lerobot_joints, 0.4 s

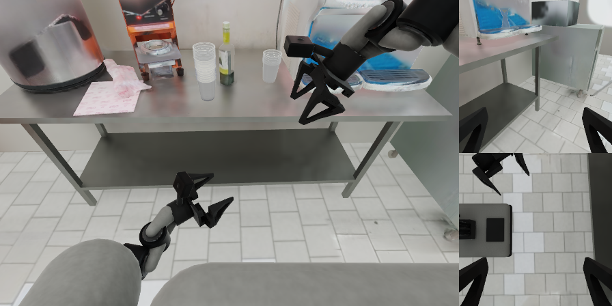R joints -45 59 -26 -132 16 52 -78, 466 -88 299, 0 50 -87, 100 0 0, 89. L joints 41 38 5 -131 21 -10 -45, 406 87 87, 58 -82 0, -82 -58 0, 89. Torso joints 692. Base. Camera 63 60 575, 69 0 -72, 0 -100 0
{"right_j1.pos": -44.5, "right_j2.pos": 58.6, "right_j3.pos": -26.0, "right_j4.pos": -132.1, "right_j5.pos": 15.6, "right_j6.pos": 52.1, "right_j7.pos": -78.5, "right_grip.pos": 99, "left_j1.pos": 40.6, "left_j2.pos": 38.3, "left_j3.pos": 4.9, "left_j4.pos": -131.0, "left_j5.pos": 21.3, "left_j6.pos": -10.0, "left_j7.pos": -44.7, "left_grip.pos": 99, "t1.pos": 692.3, "forward.pos": 0.0, "left.pos": 0.0, "turn_left.pos": 0.0}

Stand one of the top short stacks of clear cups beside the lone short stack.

{"right_j1.pos": -44.5, "right_j2.pos": 58.6, "right_j3.pos": -26.0, "right_j4.pos": -132.1, "right_j5.pos": 15.6, "right_j6.pos": 52.1, "right_j7.pos": -78.5, "right_grip.pos": 99, "left_j1.pos": 40.6, "left_j2.pos": 38.3, "left_j3.pos": 4.9, "left_j4.pos": -131.0, "left_j5.pos": 21.3, "left_j6.pos": -10.0, "left_j7.pos": -44.7, "left_grip.pos": 99, "t1.pos": 692.3, "forward.pos": 15.0, "left.pos": 4.6, "turn_left.pos": 0.0}
